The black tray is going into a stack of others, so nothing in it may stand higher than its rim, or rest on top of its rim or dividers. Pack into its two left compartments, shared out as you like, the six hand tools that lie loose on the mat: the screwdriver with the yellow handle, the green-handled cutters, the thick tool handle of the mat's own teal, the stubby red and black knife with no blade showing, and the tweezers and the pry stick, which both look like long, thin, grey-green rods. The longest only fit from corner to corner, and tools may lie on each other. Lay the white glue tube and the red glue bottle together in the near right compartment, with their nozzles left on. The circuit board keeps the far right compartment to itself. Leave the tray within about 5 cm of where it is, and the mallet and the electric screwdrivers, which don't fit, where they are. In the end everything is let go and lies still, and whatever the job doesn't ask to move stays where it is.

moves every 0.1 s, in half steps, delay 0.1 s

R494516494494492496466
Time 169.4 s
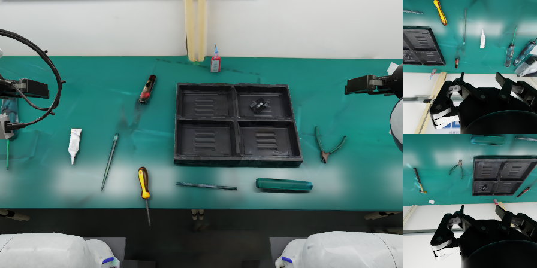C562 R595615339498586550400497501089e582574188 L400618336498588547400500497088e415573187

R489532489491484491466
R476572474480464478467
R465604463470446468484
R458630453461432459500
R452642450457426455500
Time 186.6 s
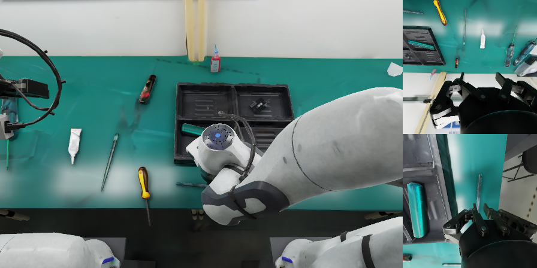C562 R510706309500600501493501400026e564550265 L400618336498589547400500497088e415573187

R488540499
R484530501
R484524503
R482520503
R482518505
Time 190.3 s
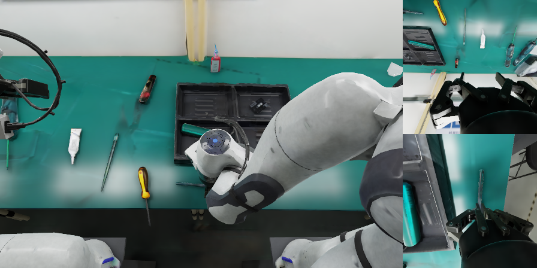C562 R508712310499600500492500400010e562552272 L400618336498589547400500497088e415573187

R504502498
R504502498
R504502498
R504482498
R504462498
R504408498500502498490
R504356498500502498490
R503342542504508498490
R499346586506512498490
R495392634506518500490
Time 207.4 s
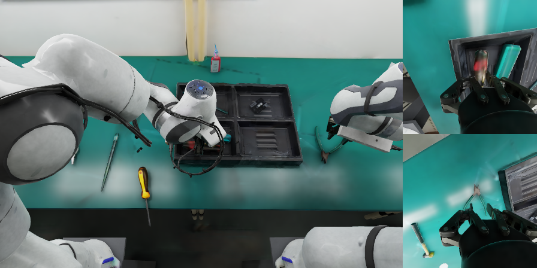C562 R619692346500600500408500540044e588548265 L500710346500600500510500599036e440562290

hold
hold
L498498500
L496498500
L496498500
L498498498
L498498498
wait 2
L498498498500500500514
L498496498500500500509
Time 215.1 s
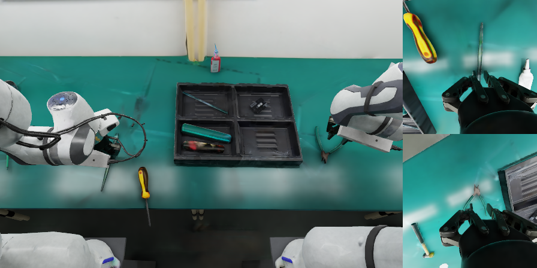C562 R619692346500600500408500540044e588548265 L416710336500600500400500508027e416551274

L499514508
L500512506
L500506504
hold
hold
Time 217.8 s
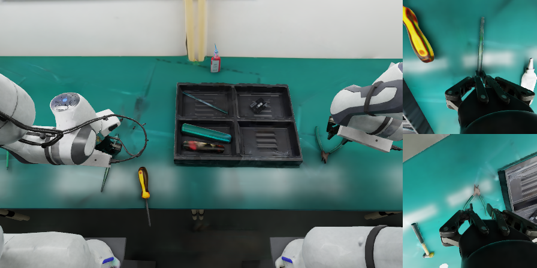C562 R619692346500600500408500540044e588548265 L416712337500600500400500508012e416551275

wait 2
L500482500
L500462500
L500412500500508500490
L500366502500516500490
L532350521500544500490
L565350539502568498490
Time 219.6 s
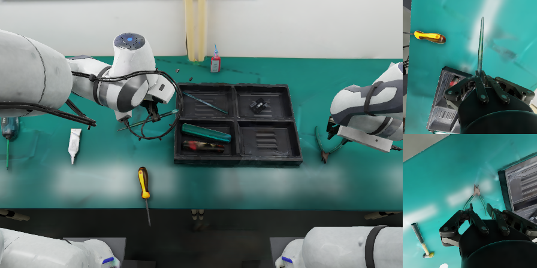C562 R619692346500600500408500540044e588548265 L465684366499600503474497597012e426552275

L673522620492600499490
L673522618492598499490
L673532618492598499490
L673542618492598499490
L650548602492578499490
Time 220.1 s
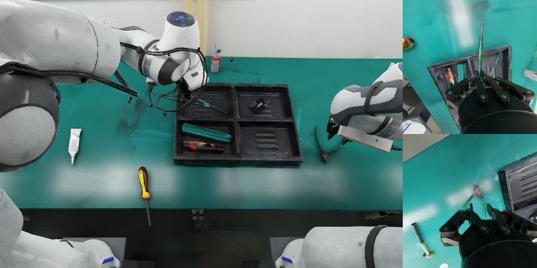C562 R619692346500600500408500540044e588548265 L493684384499600503535498594012e433563293

L627552588492556497490
L585562561492534497490
L553568540492520497490
L530572522494512498490
L521574514494508498490
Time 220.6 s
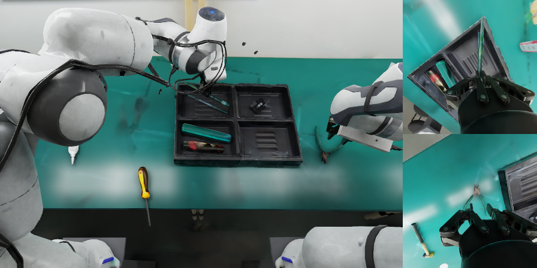C562 R619692346500600500408500540044e588548265 L506692393499600502554499584012e440576306

L519572512496508498490
L521574514496506496490
L521572514498506496490
L521570514498506496490
L517562507498506498490
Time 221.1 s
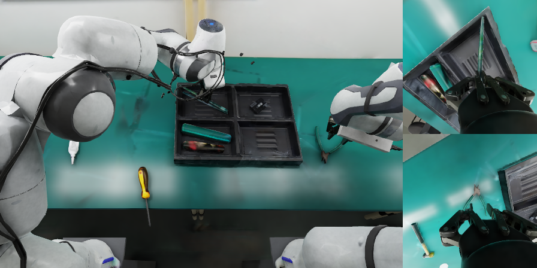C562 R619692346500600500408500540044e588548265 L506701393499600501555500584012e441580309

L514552501
L514538503
L516530503
L516524505
L516522505
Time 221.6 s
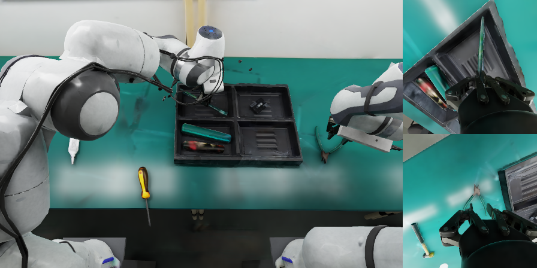C562 R619692346500600500408500540044e588548265 L506706393499600500556500583012e442583311

L516522505
L516522505
L514522505
L511518507
L509510507
L506504506
L502498502
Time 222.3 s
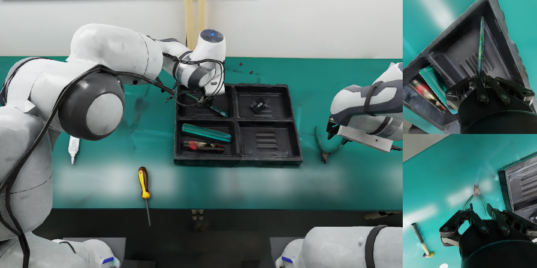C562 R619692346500600500408500540044e588548265 L508709393500600500557500582012e442585312

L500494500
L498494496
L498494496
L498494496
L498494496
L498494496
L498494496
L498494496
L498496496498498500514
L498496496498500500509
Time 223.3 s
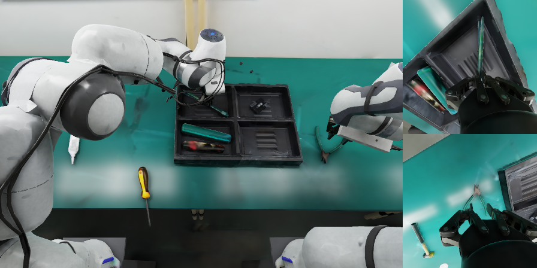C562 R619692346500600500408500540044e588548265 L508709394500600500557500582012e443586312

L496498494498500500509
L498500496
L498502496
L498502496
L498502498
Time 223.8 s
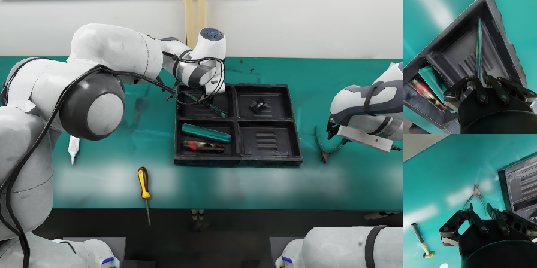C562 R619692346500600500408500540044e588548265 L508708394500600500557500582020e442584311

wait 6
L498482498
L498464498
L496418496500492500529
L496378494500486502529
L474380468500458504528
L455398440498434506516
L433442412497414508500
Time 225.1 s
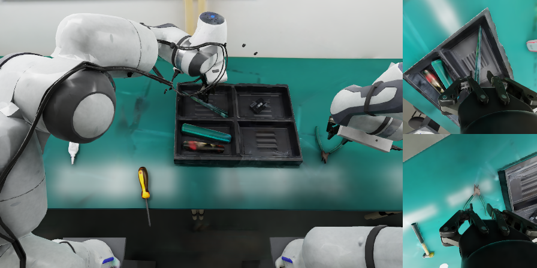C562 R619692346500600500408500540044e588548265 L507694393500600498549501587048e441578307

L416478393497408510500
L407498386497404510500
L408504388499402510500
L412500391501402510500
L416496393501402510500
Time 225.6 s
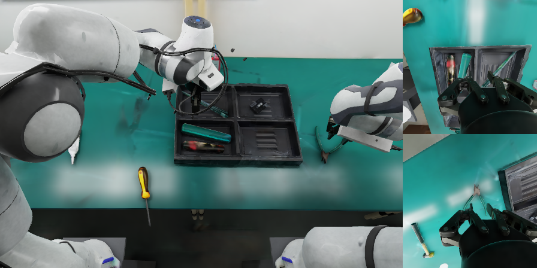C562 R619692346500600500408500540044e588548265 L491690372496600491487509599049e436564293

L420494393503404508500
L420492393503404508500
L420492393503404508500
L420492393503404508500
L422490396503404510500
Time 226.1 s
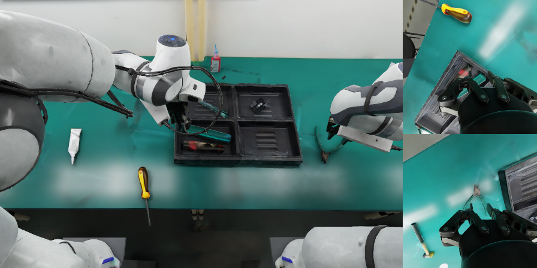C562 R619692346500600500408500540044e588548265 L476692352497599485433509574049e431555280

L424490398503404510500
L426490398503404510500
L426490400505404508500
L424494402505404508500
L424498402505404508500
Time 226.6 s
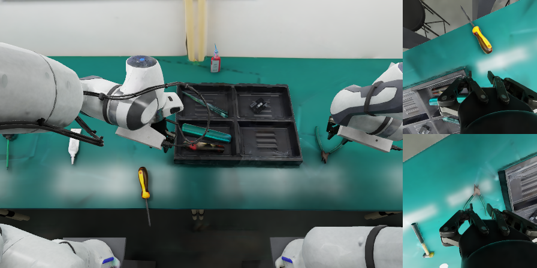C562 R619692346500600500408500540044e588548265 L461693332500598480403505523049e425549266

L431512414505412508500
L437524429505420508500
L454526452508444507500
L466524469508466505500
L483512491508482503500
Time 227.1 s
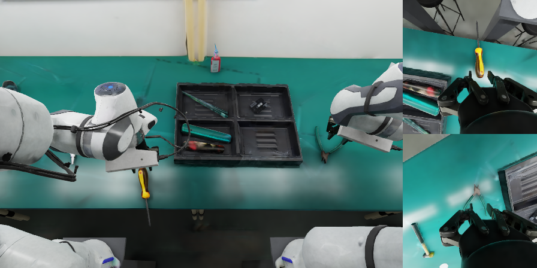C562 R619692346500600500408500540044e588548265 L450698317504598480402500481049e421547255

L494500504506490500500
L501492514506492500500
L503488516508494501500
L503488516508494501500
L503488516508494501500
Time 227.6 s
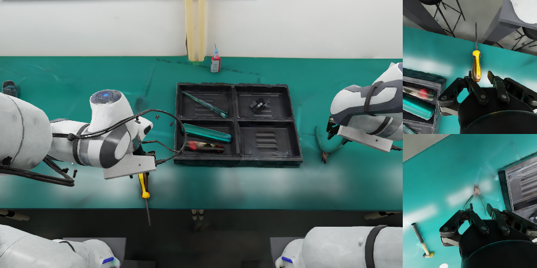C562 R619692346500600500408500540044e588548265 L449699315504598481402500478049e421547255

L503490514506496500500
L501492508
L500496504
hold
hold
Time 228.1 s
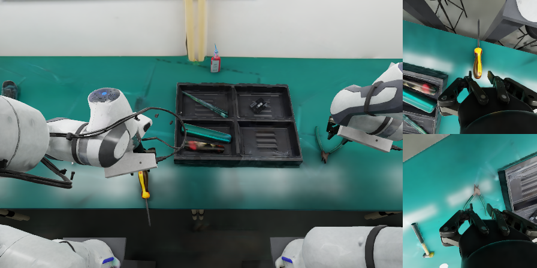C562 R619692346500600500408500540044e588548265 L449698317505598483403500476049e421547254

hold
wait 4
L502518502
L502536504
L502554502
L504570500
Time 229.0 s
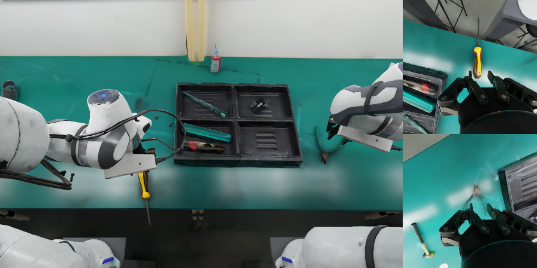C562 R619692346500600500408500540044e588548265 L449700318504599485403501476049e421547256

L506570500
L508564501494504500500
L510550501494504500500
L512538503494504498500
L513526507496504498500
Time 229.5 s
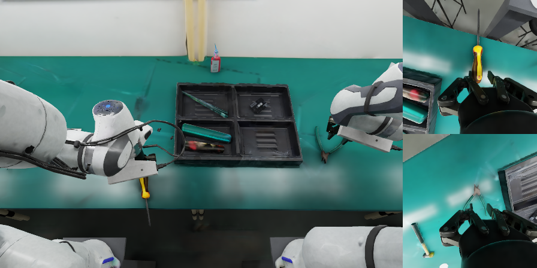C562 R619692346500600500408500540044e588548265 L448708316503599485403499476049e424548264

L513518509
L513514509
L511514507
L511514507
L511514507
L511514507
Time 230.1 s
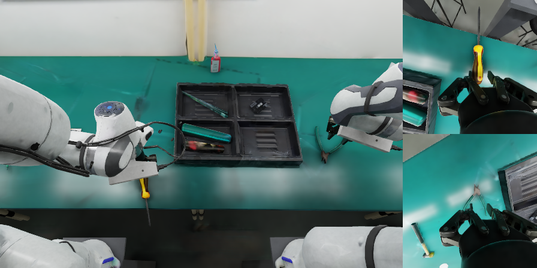C562 R619692346500600500408500540044e588548265 L448709317503599485403499477049e425549267

L510512505
L506508502
L504504500
hold
L500496498
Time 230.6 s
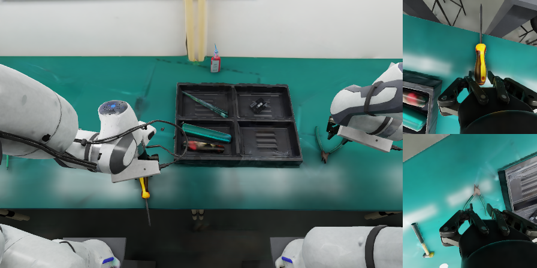C562 R619692346500600500408500540044e588548265 L449711318504598483403500478049e426550270

L498494498
L498494498
L498494498
L498494498
L498494498
L498494498
L498494498
L498494498500500500460
L498494498500500500460
L498496496500500500460
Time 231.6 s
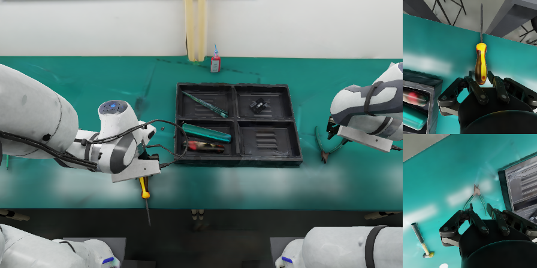C562 R619692346500600500408500540044e588548265 L450711318504599483403500477033e425550270

L496498494500500500466
L496480494498500500470
L498460496500500500470
L500410500500494500470
L500368500500490500490
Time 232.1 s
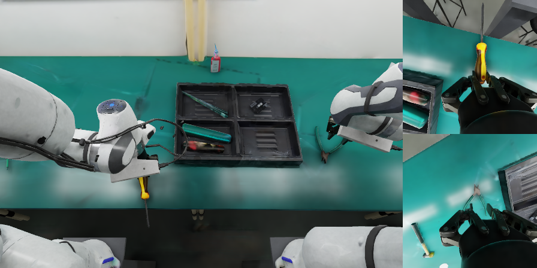C562 R619692346500600500408500540044e588548265 L450707317504598483403500478030e424549264

L515362539502470502490
L530372579504454502490
L548416624502442504490
L564462654498436504490
L575498672494434504490
